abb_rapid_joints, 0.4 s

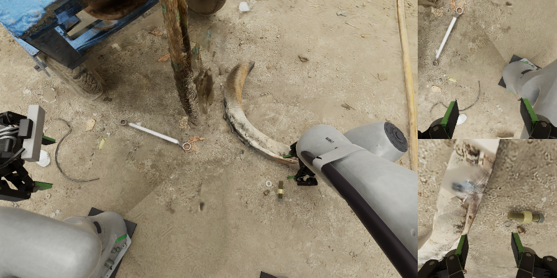R joints 13 1 -6 -150 32 143 47, 400 -209 82, -9 29 -95, -92 -40 -4, 65. L joints 3 -80 12 -155 1 78 68, 155 331 383, 8 -20 -98, -88 -47 2, 88. Camera 164 -6 838, 31 10 -95, 33 -95 0
T_ROB_R: MoveAbsJ [13.4,0.7,-6.4,-150.4,31.8,143.5,47.2], vmax, fine, tool0;
T_ROB_R: g_MoveTo 65.2;
T_ROB_L: MoveAbsJ [3.0,-80.2,12.1,-155.4,0.7,78.5,67.9], vmax, fine, tool0;
T_ROB_L: g_MoveTo 87.5;

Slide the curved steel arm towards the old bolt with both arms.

T_ROB_R: MoveAbsJ [12.1,4.0,-7.6,-146.3,35.3,142.5,53.9], vmax, fine, tool0;
T_ROB_R: g_MoveTo 80.2;
T_ROB_L: MoveAbsJ [-4.5,-79.9,3.1,-159.5,-5.7,83.5,68.7], vmax, fine, tool0;
T_ROB_L: g_MoveTo 87.6;
